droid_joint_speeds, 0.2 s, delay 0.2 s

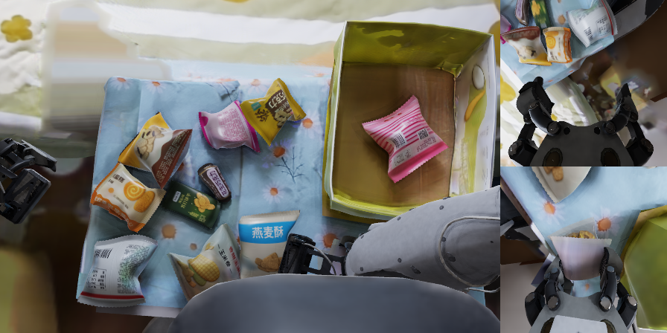R joints 19 -76 -64 -122 5 22 26, 200 -134 51, -2 4 -100, 98 -22 -3, 66. L joints -49 -31 87 -96 93 -36 45, 269 376 173, -24 -41 -88, -87 50 1, 120. Camera 198 33 1054, 16 1 -99, 7 -100 0

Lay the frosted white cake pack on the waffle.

[0.00, 0.00, 0.00, 0.00, 0.00, -0.01, 0.00, 0.46, 0.00, 0.00, 0.00, 0.00, 0.00, 0.00, 0.00, 0.00]
